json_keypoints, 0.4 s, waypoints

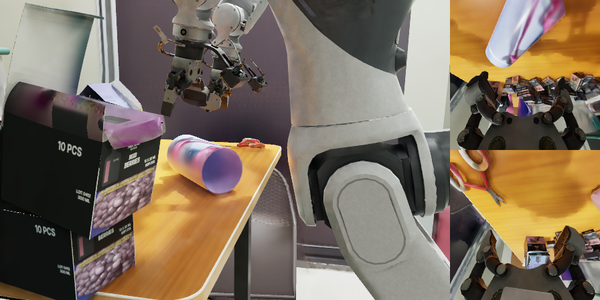R 290 -265 120, 15 3 -99, 7 100 4, 121. L 282 36 154, 18 -5 -98, 8 100 -3, 121. Camera -34 892 269, 24 -95 -21, -97 -25 0
{"right": {"points": [271.4, -269.4, 238.5, 285.2, -335.4, 116.9, 294.6, -195.3, 123.1]}, "left": {"points": [260.4, 41.5, 271.7, 287.2, 106.0, 151.4, 276.0, -34.1, 156.0]}}

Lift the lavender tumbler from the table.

{"right": {"points": [215.8, -345.7, 189.6, 244.8, -410.8, 70.2, 194.8, -279.4, 69.1]}, "left": {"points": [252.5, 22.4, 254.8, 296.7, 80.4, 136.4, 225.0, -40.5, 133.8]}}
